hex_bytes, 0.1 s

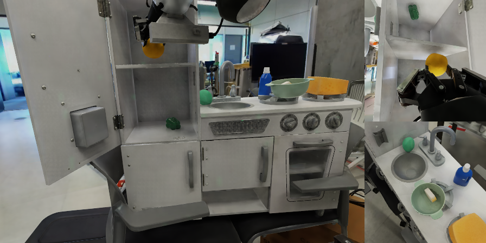R -82 -83 635, -37 43 82, -91 0 -41, 52. Camera 215, -1 24 97, 100 5 0

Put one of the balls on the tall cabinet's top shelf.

7D380187980C80B800DCE
